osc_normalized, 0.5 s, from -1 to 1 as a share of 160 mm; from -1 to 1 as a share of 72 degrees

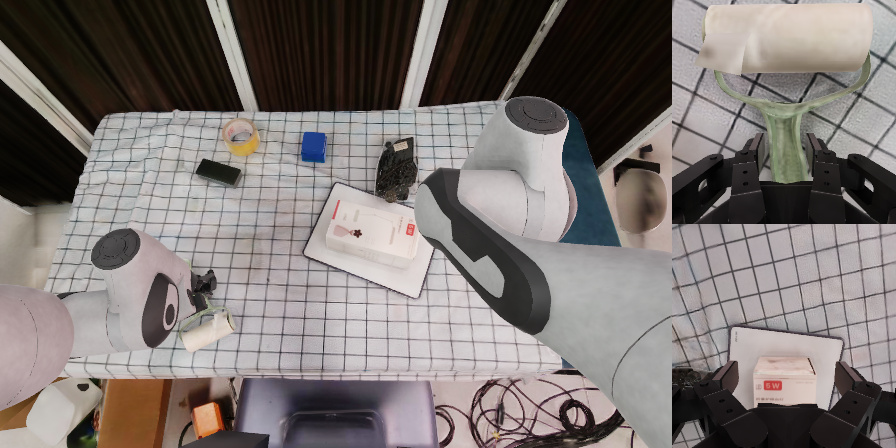R 521 -213 189, -1 0 -100, -98 18 1, 85. L 373 326 33, 0 0 -100, -51 86 0, 37. Camera 222 -7 857, 39 4 -92, 8 -100 -1

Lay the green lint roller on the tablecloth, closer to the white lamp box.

[0.000, 0.000, 0.000, 0.000, 0.000, 0.000, -0.99, -0.001, -0.001, -0.050, -0.001, 0.001, 0.004, -0.65]
